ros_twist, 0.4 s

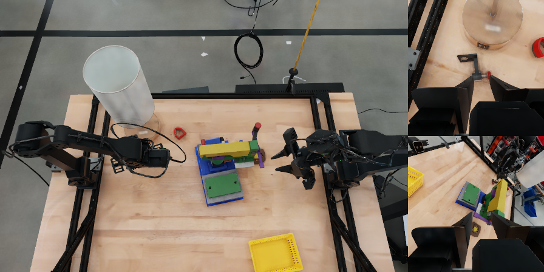R 4 -197 213, 1 75 -66, 76 42 49, 32. L 71 260 64, 35 12 -93, 32 -95 0, 26. Camera -271 15 1049, 40 1 -92, 1 -100 -1

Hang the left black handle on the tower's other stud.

right_twist: {linear: {x: 0.000, y: 0.000, z: 0.000}, angular: {x: 0.00, y: 0.00, z: 0.00}}
right_gripper: {position: 0.032}
left_twist: {linear: {x: 0.014, y: 0.019, z: -0.007}, angular: {x: -0.01, y: 0.00, z: 0.14}}
left_gripper: {position: 0.027}
